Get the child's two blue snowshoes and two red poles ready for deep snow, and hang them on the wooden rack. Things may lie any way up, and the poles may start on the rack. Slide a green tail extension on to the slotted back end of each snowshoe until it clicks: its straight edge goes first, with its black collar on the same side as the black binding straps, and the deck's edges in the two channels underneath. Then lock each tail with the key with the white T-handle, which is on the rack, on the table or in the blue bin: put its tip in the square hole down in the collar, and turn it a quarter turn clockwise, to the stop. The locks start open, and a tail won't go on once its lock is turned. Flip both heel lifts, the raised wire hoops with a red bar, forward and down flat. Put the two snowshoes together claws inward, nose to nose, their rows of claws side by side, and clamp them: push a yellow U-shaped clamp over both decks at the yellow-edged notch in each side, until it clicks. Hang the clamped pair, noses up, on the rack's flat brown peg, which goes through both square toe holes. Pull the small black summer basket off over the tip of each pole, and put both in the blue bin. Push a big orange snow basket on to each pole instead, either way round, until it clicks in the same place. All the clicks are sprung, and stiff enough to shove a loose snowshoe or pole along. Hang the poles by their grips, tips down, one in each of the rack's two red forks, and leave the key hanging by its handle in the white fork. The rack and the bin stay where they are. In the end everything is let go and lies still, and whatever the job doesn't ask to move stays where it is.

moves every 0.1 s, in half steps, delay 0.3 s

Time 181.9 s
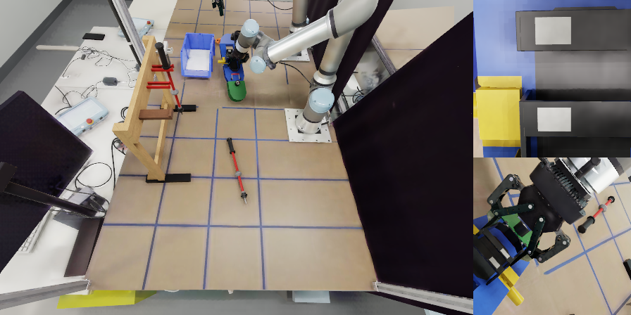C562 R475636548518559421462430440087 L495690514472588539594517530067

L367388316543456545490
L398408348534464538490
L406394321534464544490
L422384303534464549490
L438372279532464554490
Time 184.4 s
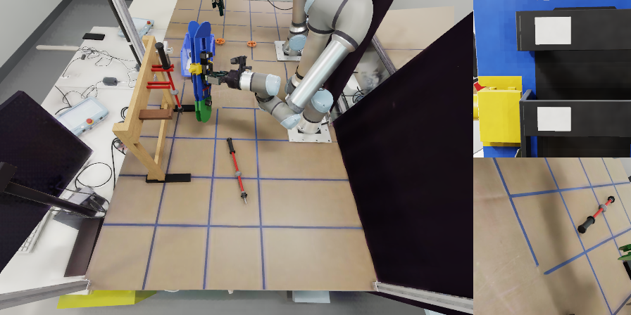C562 R475636548518559421462430440087 L465639427407514534536542583067

L474538298538462503490
L487550273542458506490
L502558262545458509490
L517566251546456511490
L519554305537466510490
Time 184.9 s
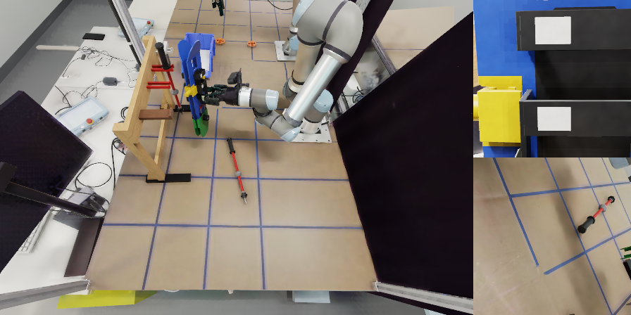C562 R475636548518559421462430440087 L460644401402509519521527594067

L524552329533470510490
L524540372524478509490
L517528412516484506490
L511518445511490504490
L504510470505494502490
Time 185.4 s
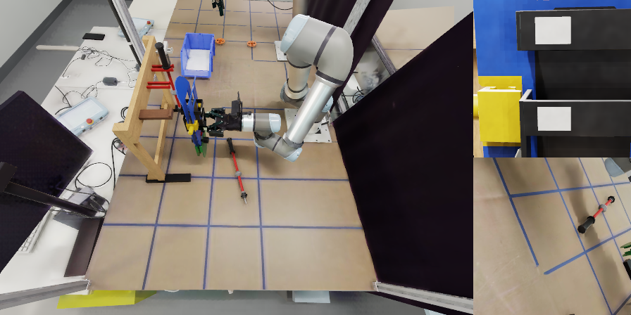C562 R475636548518559421462430440087 L462652369400502501501507600067

L503504486
L501502493
L500500496
hold
hold
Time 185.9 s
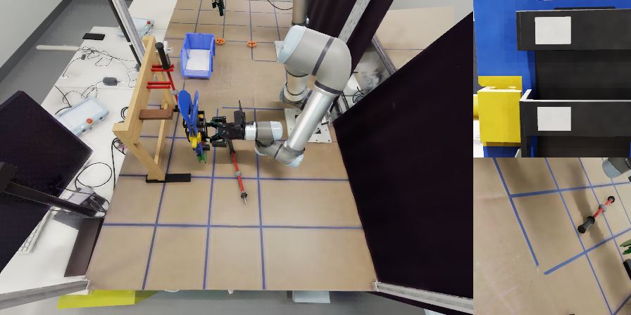C562 R475636548518559421462430440087 L464655361400500495495501600067

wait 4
L487500501
L474500500
L463500501
L456502499
L454502500
L452502499
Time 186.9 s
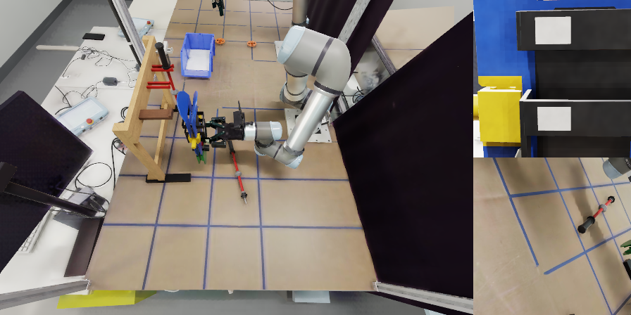C562 R475636548518559421462430440087 L463655360400500495495501600067

L456500499
L456500499
L456500499
L454500500
L452500499
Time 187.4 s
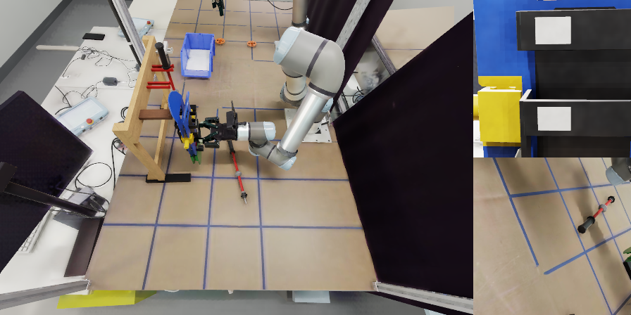C562 R475636548518559421462430440087 L456655360400500495495501600067

L452500499
L450500500
L456500499
L456500499
L456500499
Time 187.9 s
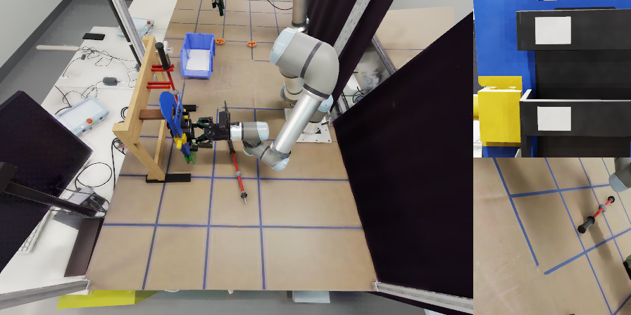C562 R475636548518559421462430440087 L449655360400500495495501600067

L454500500
L452500499
L450500500
L459500500
L465504500
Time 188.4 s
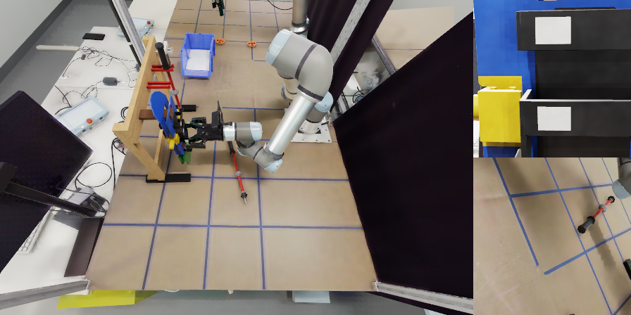C562 R475636548518559421462430440087 L442655359400500495495501600067

L470508500
L478520501
L486530502
L492530501
L496526502
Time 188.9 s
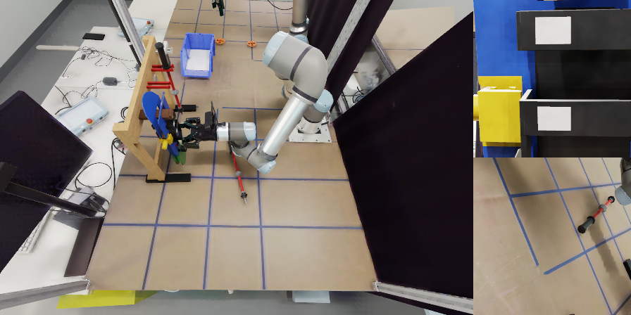C562 R475636548518559421462430440087 L436655359400500495495501600067

L498522501
L498516501
L499510503
L499506503498500501521
L499504503500500500521
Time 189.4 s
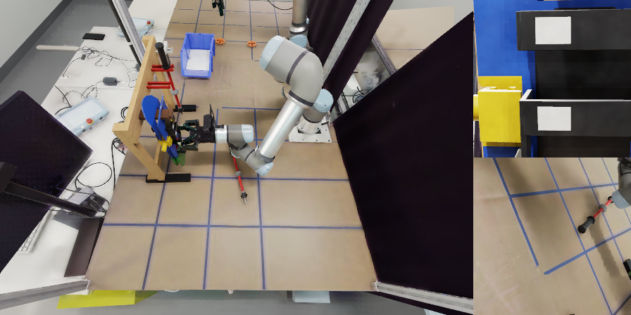C562 R475636548518559421462430440087 L435659359400500495495501600067

L501502502500500500521
L500502500500500500521
L500500500500502500521
L500502500500502500507
hold
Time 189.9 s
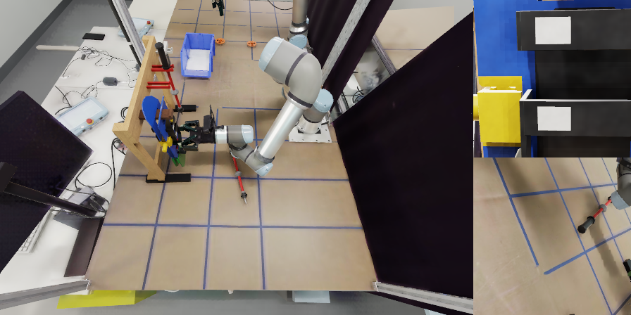C562 R475636548518559421462430440087 L435660359400500495495501600074

hold
hold
hold
hold
hold
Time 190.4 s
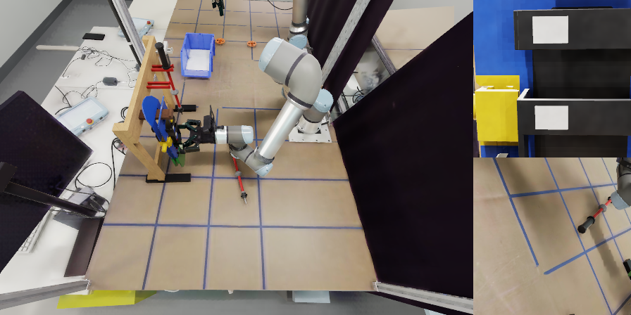C562 R475636548518559421462430440087 L435660359400500496496501600088

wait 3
L512498502
L523498503
L536498502
L544496505
L547496504
L550498505
L549498503
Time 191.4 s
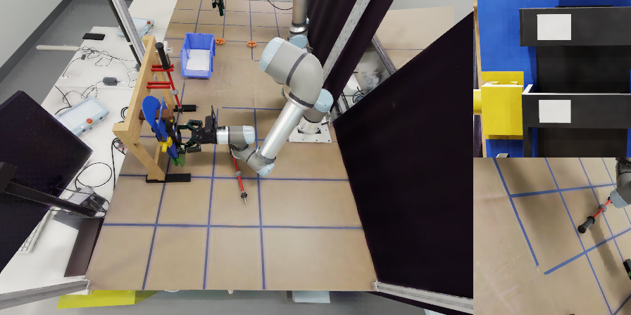C562 R475636548518559421462430440087 L437661359400500496496501600088

L545498504
L541494504
L538492503
L534490503
L528490503
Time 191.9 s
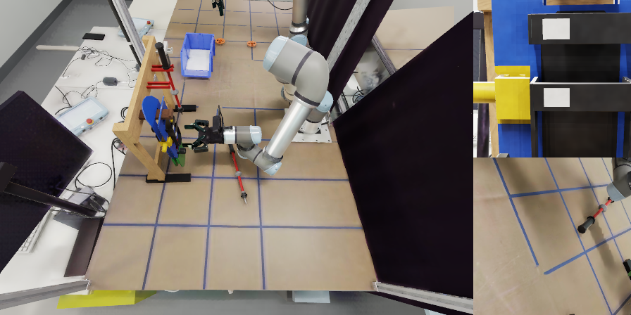C562 R475636548518559421462430440087 L444661359400500496496501600088

L529486503
L532480504
L537476504
L538472503
L541472504
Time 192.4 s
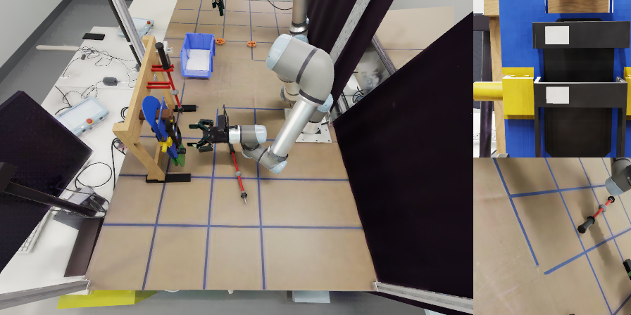C562 R475636548518559421462430440087 L449659360400500496496501600088

L535476505
L525482502
L516488502
L508492503
L505496502
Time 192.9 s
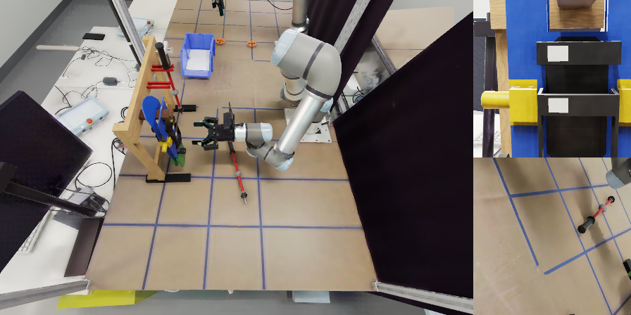C562 R475636548518559421462430440087 L454656360400500496496501600088

L503496503
L501498502
hold
hold
hold
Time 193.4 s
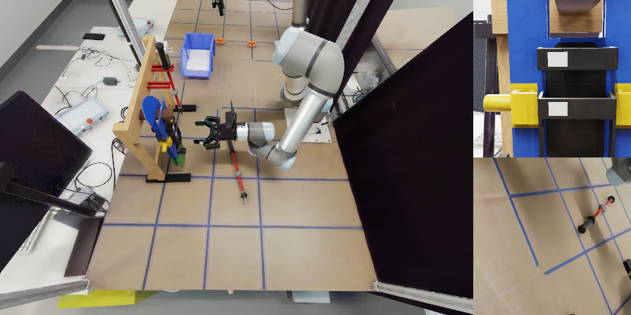C562 R475636548518559421462430440087 L456655360400500496496501600088

hold
L491494510
L470480541504498494500
L443464590506498489500
L420448649509498481500
L414440706510500472500
L423440753508500464500
L448456707504500470500
L472466719501502467500
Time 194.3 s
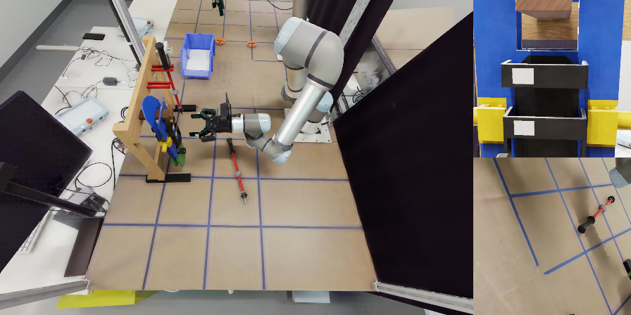C562 R475636548518559421462430440087 L450651369400504495495498600088

L496474715496502465500
L515480707492502466500
L521486671492502471500
L521492619493502479500
L516498572495502489500
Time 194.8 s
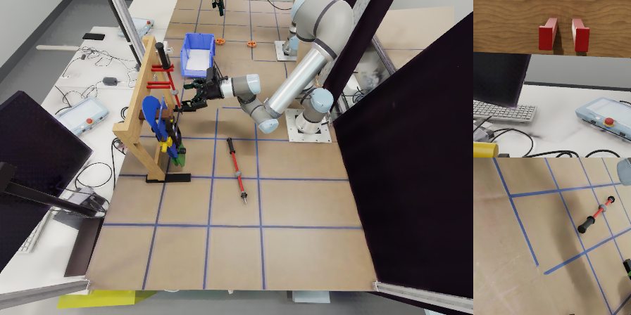C562 R475636548518559421462430440087 L442644403402521496495497600088

L509500537498502494500
L505502517
L503502507
hold
hold
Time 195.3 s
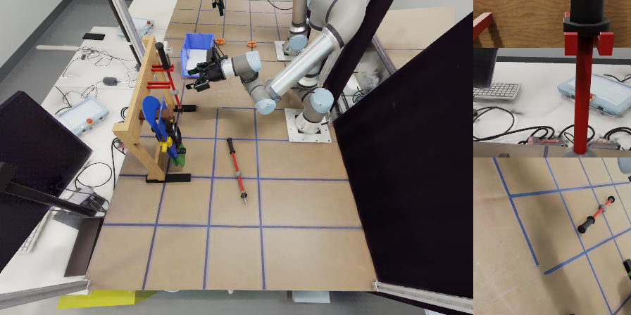C562 R475636548518559421462430440087 L444642420405530496496500600088

hold
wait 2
L488502498500500500460
L477506497500500500460
L466510497500500500460
L457512497
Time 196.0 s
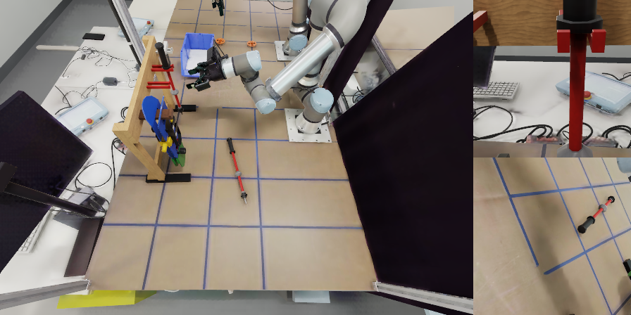C562 R475636548518559421462430440087 L444642421405531496496500600088

L453514496500500500463
L451514497500498500478
L458512498500498500493
L458512498
L458512498
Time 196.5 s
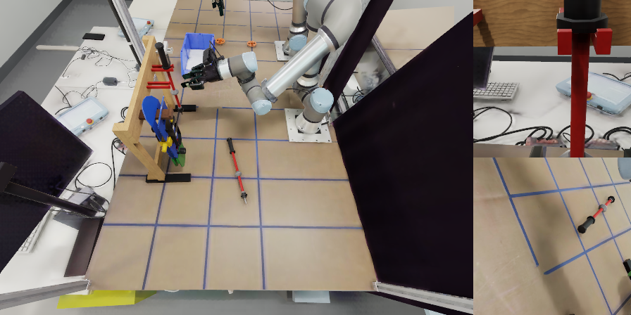C562 R475636548518559421462430440087 L440644421405531496496501600050

L455514497
L453514496
L451514497
L460512498
L467510499
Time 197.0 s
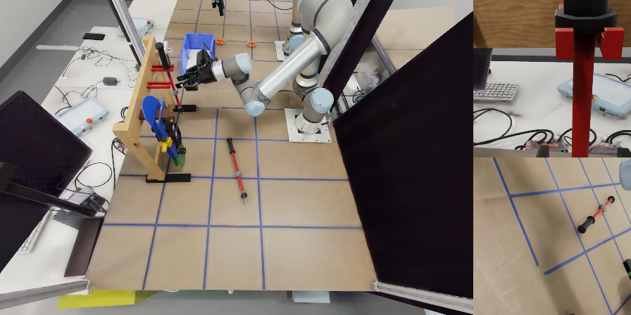C562 R475636548518559421462430440087 L433646420405531496496501600044

L471508499
L480506500
L487504499
L491502499500500500460
L496502500500500500460
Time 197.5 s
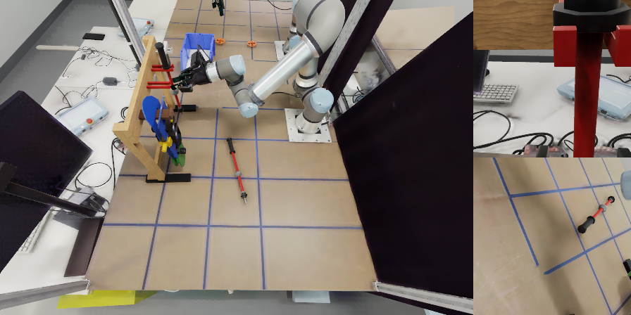C562 R475636548518559421462430440087 L428648420405531496496501600044

L496500500500500500460
hold
L497500499500500500464
L500500500500500500478
L500500500500500500488
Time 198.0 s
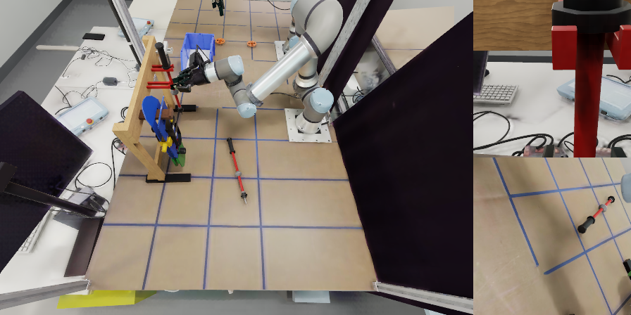C562 R475636548518559421462430440087 L427648420405531496496501600030

L502500499500500500488
L502500499500500500488
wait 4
L502492499
L502484499
L511476500
L520470500
L527466502
L534466503
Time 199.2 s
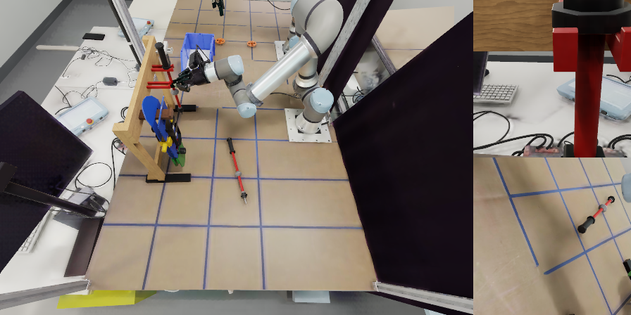C562 R475636548518559421462430440087 L427648420405531496496501600013

L536466502
L538468501
L529474501
L529476501
L531476502
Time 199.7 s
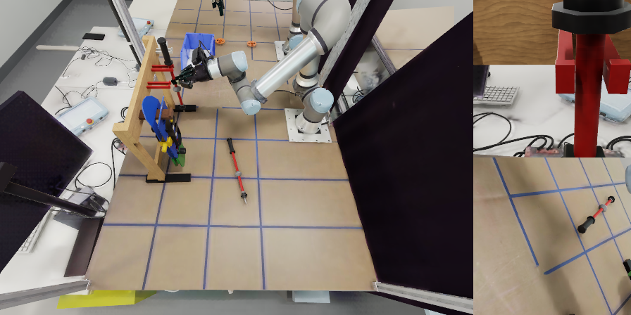C562 R475636548518559421462430440087 L431643420405531496496501600013

L534474503
L538472501
L538470501
L539468501
L540468502
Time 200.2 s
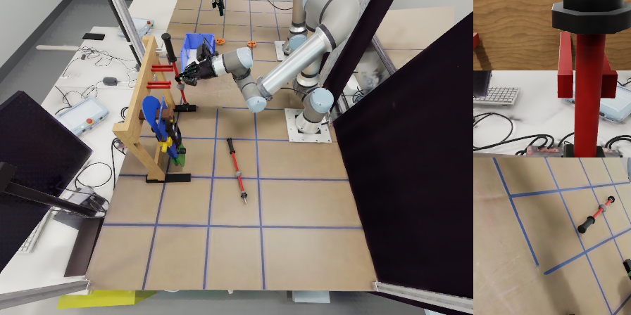C562 R475636548518559421462430440087 L436639421405531496496501600013

L536472502
L527480502
L516486502
L509492501
L504494500
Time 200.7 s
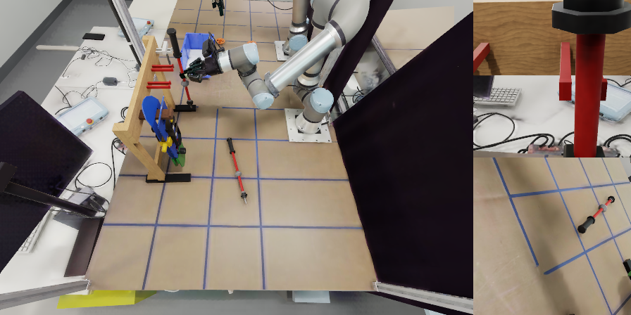C562 R475636548518559421462430440087 L441635421405531496496501600013

hold
hold
hold
hold
hold
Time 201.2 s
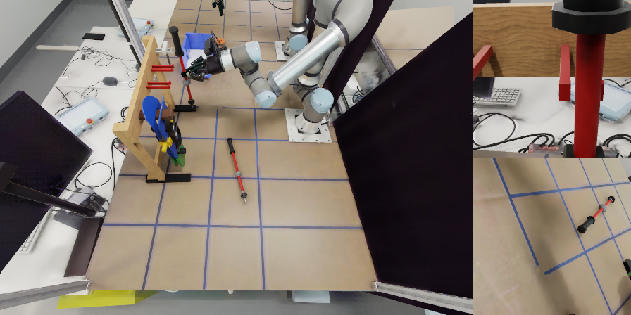C562 R475636548518559421462430440087 L443634421405531496496501600013

L500506500504500498490
L503520503512500493490
L508542509524500485490
L518570516542500476490
L530598524559498466490
L543622534575494457490
L558640543591488448490
L576650555604482438490
L591656565615474429490
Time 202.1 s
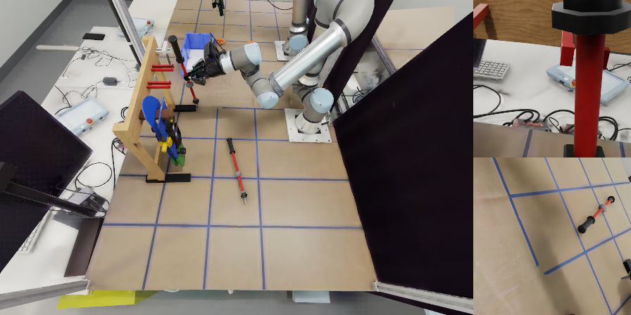C562 R475636548518559421462430440087 L445641423408540501495486599013

L608654574624468423490
L621646583628460417490
L628632591630454414490
L632614596631450409490
L631596598627446406490
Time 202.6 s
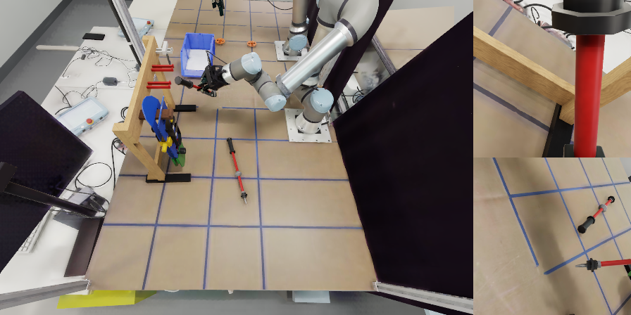C562 R475636548518559421462430440087 L456664431424562521474441577013

L626576596621446407490
L617556591614446410490
L606540585604448414490
L592526574592452421490
L577516563579458431490
